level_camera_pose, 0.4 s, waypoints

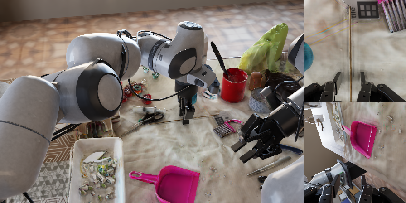R 228 726 679, -79 52 -31, 57 82 -9, 42. L 110 874 983, 0 100 0, 19 -1 -98, 39. Camera 887, 0 63 77, 100 0 0
R557681420421552469557582491042 L527718496500600500519499402039

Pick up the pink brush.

R557681420420552469557582491042 L527718496500600500519500402066
